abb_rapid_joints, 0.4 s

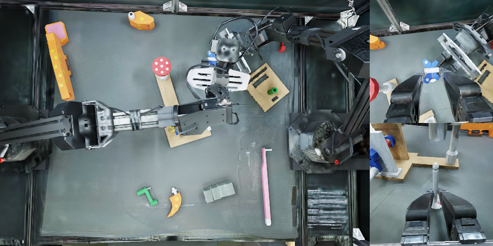R joints -62 35 24 80 77 -147, 226 -112 40, -48 83 -28, 87 50 -2, 6. L joints 7 56 -64 -135 -90 103, 217 -105 153, 71 -4 -70, -6 -100 -1, 25. Camera 10 10 846, 5 -6 -100, 1 -100 6
T_ROB_R: MoveAbsJ [-62.4,35.1,24.0,80.4,76.8,-147.4], vmax, fine, tool0;
T_ROB_R: g_MoveTo 6.0;
T_ROB_L: MoveAbsJ [7.5,55.6,-64.4,-135.3,-90.2,103.3], vmax, fine, tool0;
T_ROB_L: g_MoveTo 24.7;

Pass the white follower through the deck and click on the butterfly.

T_ROB_R: MoveAbsJ [-62.5,35.3,24.3,81.4,77.2,-147.4], vmax, fine, tool0;
T_ROB_R: g_MoveTo 0.0;
T_ROB_L: MoveAbsJ [7.5,56.4,-66.5,-135.8,-91.4,104.5], vmax, fine, tool0;
T_ROB_L: g_MoveTo 0.0;
